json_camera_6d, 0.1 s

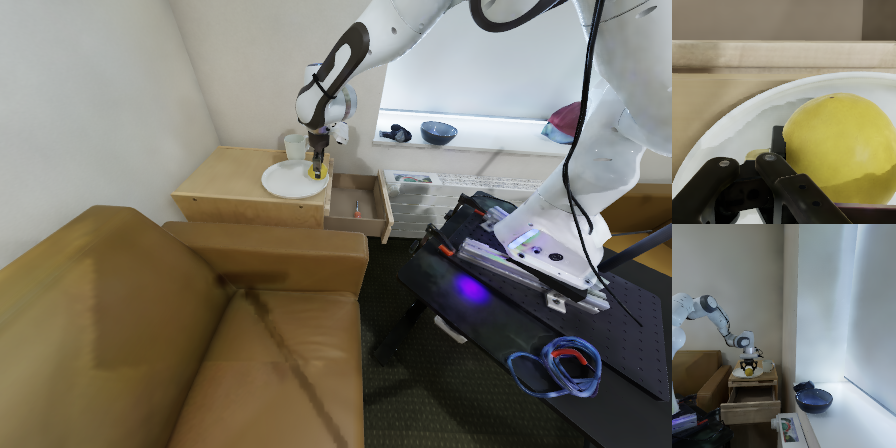R -68 -207 815, -6 70 72, -8 71 -70, 61. Camera 674, 6 -70 -72
{"arm": {"position": [-0.068, -0.207, 0.815], "rotation": [0.995, 0.094, -0.014, -0.077, 0.711, -0.698], "gripper": 0.061}}

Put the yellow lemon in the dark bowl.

{"arm": {"position": [-0.065, -0.221, 0.799], "rotation": [0.995, 0.095, -0.015, -0.079, 0.712, -0.698], "gripper": 0.021}}
